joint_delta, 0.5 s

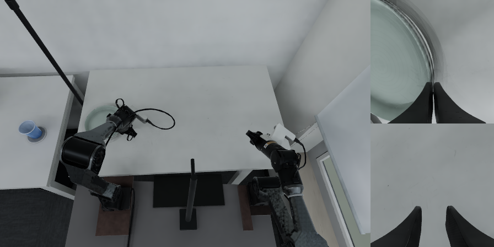R joints 1 33 -24 6 43 32, 182 -278 153, 67 7 -74, -40 -81 -44, 23. L joints -19 91 -46 28 48 -6, 280 292 54, 19 35 -92, -49 -77 -40, 0. Camera -173 21 952, 47 -2 -88, -3 -100 1

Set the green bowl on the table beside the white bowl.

R500500500500500500502 L503507505506488495500
